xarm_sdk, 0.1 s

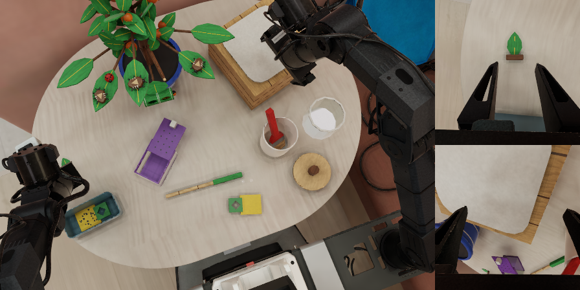R 455 -189 141, 31 11 -94, -88 -35 -33, 99. L 396 323 72, 48 10 -87, 21 -98 1, 42. Camera 165 54 910, 21 -7 -98, -34 -94 0
right.set_servo_cartesian([454.6, -189.0, 140.6, -160.9, -0.4, -68.3])
right.set_gripper_position(835)
left.set_servo_cartesian([395.9, 323.1, 72.4, 179.6, -29.6, 12.1])
left.set_gripper_position(350)

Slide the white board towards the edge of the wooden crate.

right.set_servo_cartesian([467.2, -194.5, 110.1, -163.0, -0.2, -74.0])
right.set_gripper_position(844)
left.set_servo_cartesian([395.8, 323.1, 72.4, 179.5, -29.6, 12.2])
left.set_gripper_position(339)
